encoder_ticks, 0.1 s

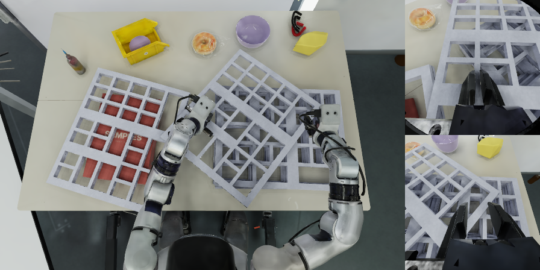R joints -63 -78 37 24 80 49 5, 405 -327 148, 77 2 -63, 3 -100 0, 34. L joints -72 7 -11 23 -7 75 -22, 432 -12 99, 58 -48 -66, -63 -78 1, 8. Camera 149 2 880, 26 1 -97, 1 -100 -1
1334,1157,2471,2321,2960,2606,2104,34,1228,2123,1924,2311,1969,2902,1795,8

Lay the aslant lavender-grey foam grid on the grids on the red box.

1334,1157,2471,2321,2960,2606,2104,35,1248,2199,1933,2271,1959,2888,1750,0
